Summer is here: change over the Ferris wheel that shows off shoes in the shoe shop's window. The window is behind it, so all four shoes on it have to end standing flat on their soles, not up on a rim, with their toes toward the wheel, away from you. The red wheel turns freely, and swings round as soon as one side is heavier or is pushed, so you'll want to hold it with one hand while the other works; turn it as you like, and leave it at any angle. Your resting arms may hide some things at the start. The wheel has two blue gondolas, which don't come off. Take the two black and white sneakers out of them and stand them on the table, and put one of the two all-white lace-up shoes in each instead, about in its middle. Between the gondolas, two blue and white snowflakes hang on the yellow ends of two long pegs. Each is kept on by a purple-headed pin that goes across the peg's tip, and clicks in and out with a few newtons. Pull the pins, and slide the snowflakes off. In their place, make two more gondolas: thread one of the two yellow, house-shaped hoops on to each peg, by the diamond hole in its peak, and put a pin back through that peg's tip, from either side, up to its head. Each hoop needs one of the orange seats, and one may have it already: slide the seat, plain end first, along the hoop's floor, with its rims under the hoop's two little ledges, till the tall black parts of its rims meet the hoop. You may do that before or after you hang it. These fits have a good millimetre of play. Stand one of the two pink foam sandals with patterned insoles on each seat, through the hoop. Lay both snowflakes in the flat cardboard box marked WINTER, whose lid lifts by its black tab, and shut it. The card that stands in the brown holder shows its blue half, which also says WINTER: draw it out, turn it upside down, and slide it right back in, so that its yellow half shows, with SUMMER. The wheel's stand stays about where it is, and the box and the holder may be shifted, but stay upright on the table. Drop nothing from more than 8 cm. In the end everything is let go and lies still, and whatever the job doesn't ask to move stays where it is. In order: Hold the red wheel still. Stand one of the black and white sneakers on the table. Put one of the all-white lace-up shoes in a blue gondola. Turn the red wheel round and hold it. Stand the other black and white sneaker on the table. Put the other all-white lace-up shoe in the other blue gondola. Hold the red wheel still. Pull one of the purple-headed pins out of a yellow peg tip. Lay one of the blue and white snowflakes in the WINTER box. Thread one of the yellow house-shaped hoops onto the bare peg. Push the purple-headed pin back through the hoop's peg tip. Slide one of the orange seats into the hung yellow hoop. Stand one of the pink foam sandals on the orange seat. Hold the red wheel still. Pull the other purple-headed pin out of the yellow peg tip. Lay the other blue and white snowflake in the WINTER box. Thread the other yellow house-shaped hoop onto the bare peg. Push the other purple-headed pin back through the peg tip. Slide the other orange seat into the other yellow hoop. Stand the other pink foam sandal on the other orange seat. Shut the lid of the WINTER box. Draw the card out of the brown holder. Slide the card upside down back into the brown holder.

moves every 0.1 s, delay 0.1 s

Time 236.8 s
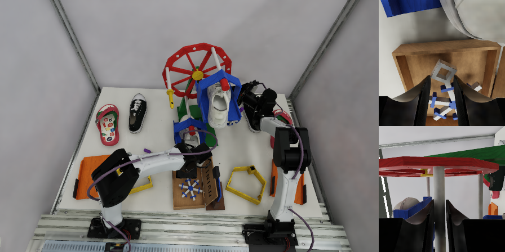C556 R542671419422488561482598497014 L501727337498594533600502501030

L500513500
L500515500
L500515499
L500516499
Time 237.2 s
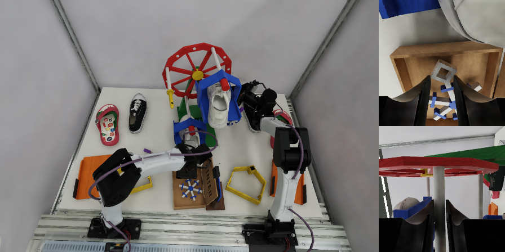C556 R542671419422488561482598497014 L501729337498594533600502501030

L499516499
L499515499
L499516499
L499517498
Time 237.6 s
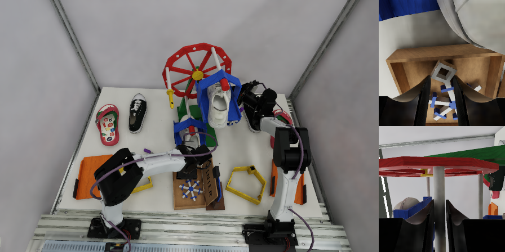C556 R542671419422488561482598497014 L501731338499594534600501501030

L498518498
L500500500500500500490
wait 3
L500491500
L500481500
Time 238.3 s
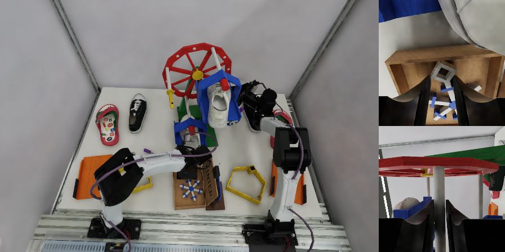C556 R542671419422487561482598497014 L501731338499594534600501501030

L500482500
L500486500
L500491500
L500492500
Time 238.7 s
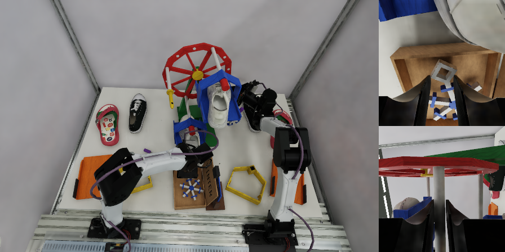C556 R542671419422487561482598497014 L501728338497594533600502501030

L500492500
L500493500
L500493500
L500496500
hold
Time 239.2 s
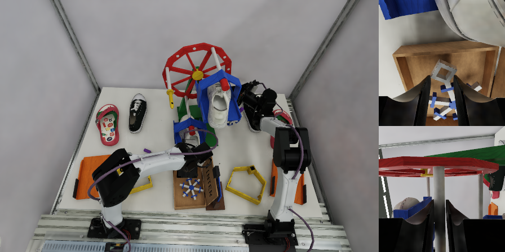C556 R542671419422487561482598497014 L501726338499594534600501501030

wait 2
L503502499
L506502499
L508502498
L511503498
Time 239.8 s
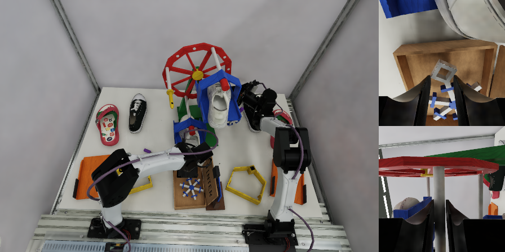C556 R542671419422487561482598497014 L502725337499594534600501500030

L513505498499500500490
L512507499
L510509501
L508510501
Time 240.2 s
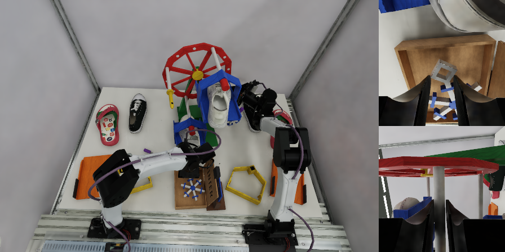C556 R542671419422487561482598497014 L503724337498594534600502499030

L508510501
L508510501
L508510501
L507509501
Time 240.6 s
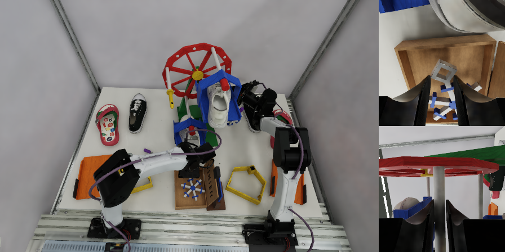C556 R542671419422487561482598497014 L503725336497594533600503500030

L507506502
L507502503501499497490
L507500503501500497490
L506500503501500497490
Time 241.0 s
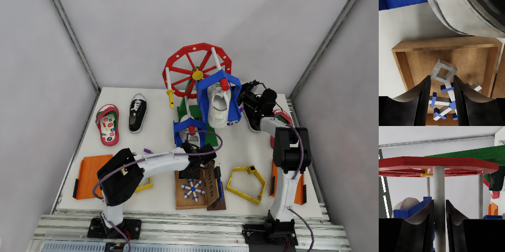C556 R542671419422487561482598497014 L503727336496595532600504500030

L505499503501500497490
L503499502
hold
hold
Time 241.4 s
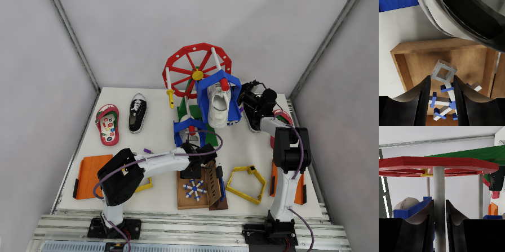C556 R542671419422487561482598497014 L505727337499594533600501500030

L498499500
L497499500
L497502500
L497505500
L497507500
L497509500
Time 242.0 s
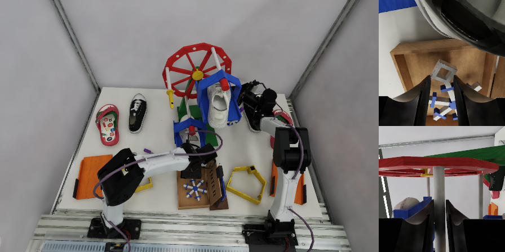C556 R542671419422487561482598497014 L506727337500594533600500500030

L496512499
L495513499
L495515499
L495517499
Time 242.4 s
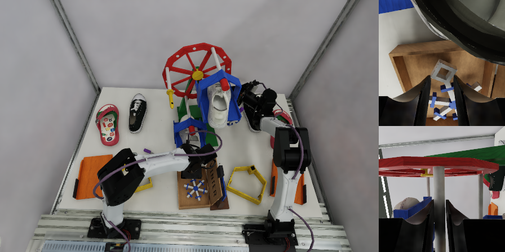C556 R542671419422487561482598497014 L506728337501594534600499500030

L494517498
L494518498499500503490
L493518498499500503490
L493517498499500503490
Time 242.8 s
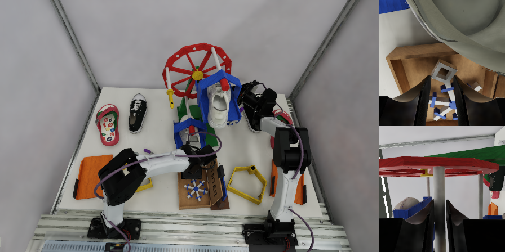C556 R542671419422487561482598497014 L507730337502594534600498500030

L492518497499500504490
L500500500500500500490
R501502501 L500500500
R501502501
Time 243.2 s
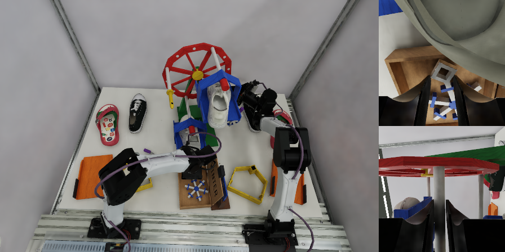C556 R542670419422487561482598498014 L507730338502594535600497500030

R501502501
R500502501 L499500500500500500514
R501502501 L499500500500500500511
R501502501 L499500499500500500510
R501502501 L494501498499501503500
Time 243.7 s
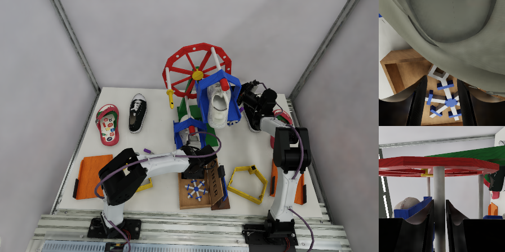C556 R542670419422487561482598498014 L509730339506593536600493501041

R501502501 L491502496499501504500
R500502501 L491502496499501505500
R501502501 L490499493498501505500
R501502501 L489497489497502506500
L489494481497502507500
